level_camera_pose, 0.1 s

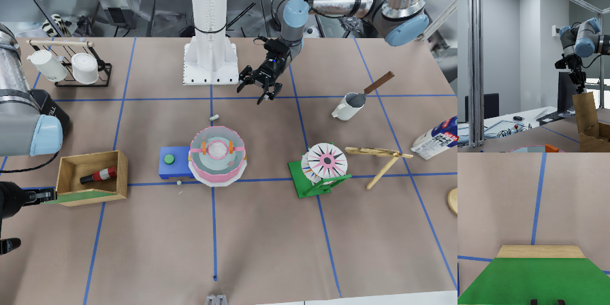R -430 565 128, -5 96 28, -99 0 -17, 23. L 89 573 465, -58 0 -81, -81 0 58, 76. Camera 823, 4 91 42, 100 -4 0
R393641282495596528401500483023 L522643366442500419419500558076

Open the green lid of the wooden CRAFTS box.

R393641281495596529401500484000
